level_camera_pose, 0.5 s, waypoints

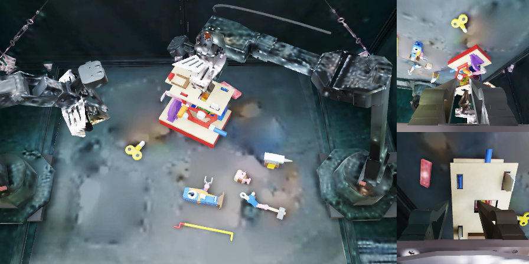R 41 799 551, 0 100 0, -45 0 -89, 45. L -213 726 419, 58 79 21, -36 2 93, 18. Camera 961, 1 89 45, 100 -1 0
R510700388500600500455500411045 L447682355558579521464502593018

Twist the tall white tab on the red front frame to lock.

R511689378500600500454500411045 L447682355559578520465503594017
